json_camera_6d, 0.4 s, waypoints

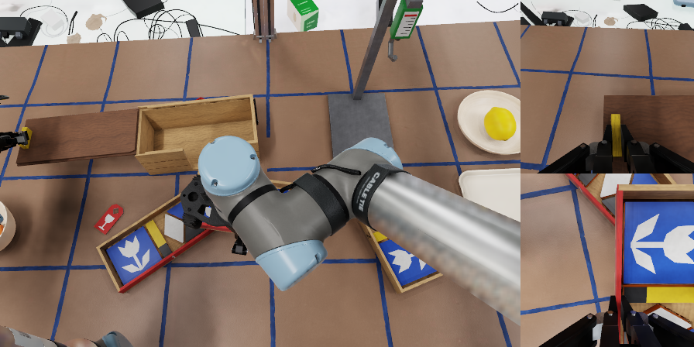R -25 119 694, 4 42 91, 16 -90 40, 7. L -571 -89 800, -3 -26 97, 99 -11 0, 13. Camera 798, -5 -42 -91
{"right": {"position": [-0.025, 0.119, 0.694], "rotation": [-0.986, -0.128, 0.104, 0.160, -0.901, 0.404], "gripper": 0.007}, "left": {"position": [-0.571, -0.089, 0.800], "rotation": [-0.110, -0.960, -0.257, 0.994, -0.113, -0.003], "gripper": 0.013}}

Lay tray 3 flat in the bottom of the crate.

{"right": {"position": [-0.112, -0.024, 0.722], "rotation": [-0.999, 0.026, 0.040, -0.007, -0.908, 0.420], "gripper": 0.000}, "left": {"position": [-0.571, -0.089, 0.800], "rotation": [-0.109, -0.960, -0.257, 0.994, -0.112, -0.004], "gripper": 0.000}}
